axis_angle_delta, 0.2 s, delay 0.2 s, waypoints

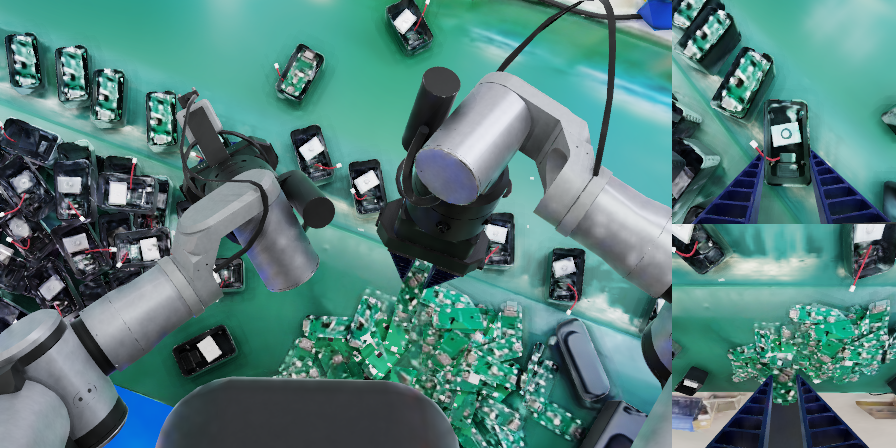R 288 -131 121, -26 12 -96, -32 -95 -3, 25. L 465 124 25, 55 33 -76, 51 -86 0, 43. Camera 137 -38 1142, 21 0 -98, 1 -100 0

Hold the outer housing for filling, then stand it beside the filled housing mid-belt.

right position: 3.0 3.4 1.4; rotation: -0.04 0.12 -0.99 8.3; gripper: 0.0
left position: 0.0 0.0 1.5; rotation: -0.46 0.59 -0.66 0.4; gripper: 0.0
